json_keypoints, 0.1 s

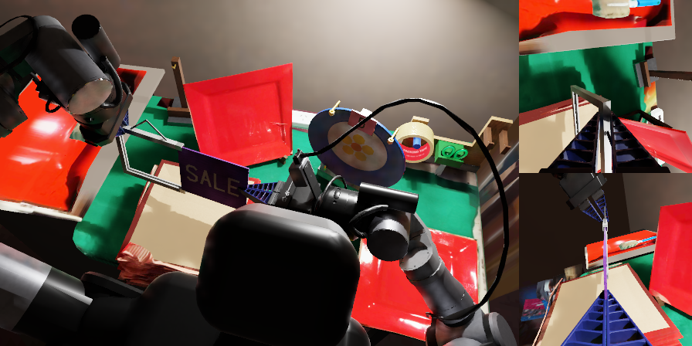R 315 90 185, 12 99 -7, 97 -13 -21, 3. L 361 350 244, 38 20 -90, 92 -13 36, 15. Camera -76 -40 843, 55 13 -83, 24 -97 0
{"right": {"points": [301.2, -29.2, 192.5, 304.4, 91.2, 187.1, 326.5, 88.2, 182.3]}, "left": {"points": [315.8, 326.2, 353.0, 377.4, 347.4, 250.7, 345.0, 351.9, 238.2]}}

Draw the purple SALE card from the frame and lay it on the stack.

{"right": {"points": [301.2, -29.2, 192.7, 306.0, 90.9, 186.9, 325.4, 88.3, 182.7]}, "left": {"points": [317.2, 335.7, 353.3, 371.9, 357.8, 248.3, 353.4, 360.3, 241.1]}}
